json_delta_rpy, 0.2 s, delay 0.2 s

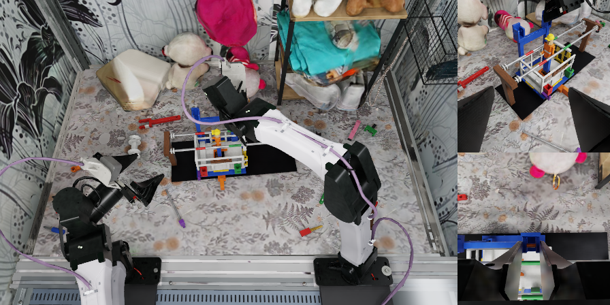R 409 11 194, 81 7 -58, 9 -100 0, 20. L 211 221 234, 78 -62 1, -62 -78 0, 89. Camera -157 -10 963, 49 3 -87, 1 -100 -3

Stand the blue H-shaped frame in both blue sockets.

{"right": {"position": {"x": -0.3, "y": -1.7, "z": -2.7}, "rotation": {"roll": 0.0, "pitch": 0.1, "yaw": -0.1}, "grip": 0.00}, "left": {"grip": 1.00}}
